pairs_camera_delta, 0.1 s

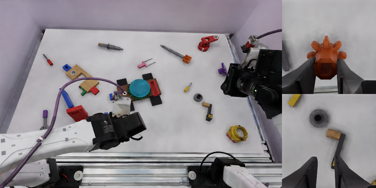R 307 -30 574, 2 -30 95, 100 7 0, 18. L -82 150 639, 1 -4 100, 100 8 -1, 22. Camera 704, 3 -46 -89

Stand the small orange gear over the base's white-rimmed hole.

R: grip=+1 | L: position x=+4 y=-8 z=-9 rotation rx=+0.8 ry=+0.8 rz=-0.4 grip=-22
